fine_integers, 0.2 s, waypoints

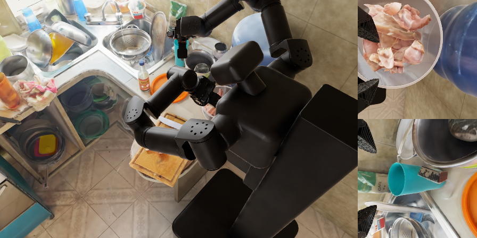R 612 -337 217, 47 -50 -73, 73 68 0, 90. L 191 -168 120, -24 -49 -84, -96 1 27, 67. Camera -212 580 1222, 39 -42 -82, -74 -68 0
61152,-33656,21693,9636,22219,-3781,9029,19056,-16833,11991,18792,-17647,2313,6662

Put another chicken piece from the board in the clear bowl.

61200,-33688,21660,9633,22228,-3772,9028,23276,-6952,13920,23001,-14673,2014,6766
